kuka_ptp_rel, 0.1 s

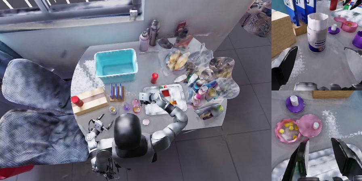R joints -57 -59 46 -7 29 31 47, 306 -84 72, 22 59 -78, 97 -19 13, 36. L joints 21 18 22 -19 -18 -3 -59, 193 165 56, 75 -62 -22, -64 -77 1, 78. Camera -21 -20 1068, 37 -2 -93, -8 -100 -1

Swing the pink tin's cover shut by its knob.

R: PTP_REL {A1 -1.32, A2 0.96, A3 0.91, A4 2.03, A5 -1.04, A6 -1.42, A7 1.98}
R: GRIP(34.1)
L: GRIP(78.4)
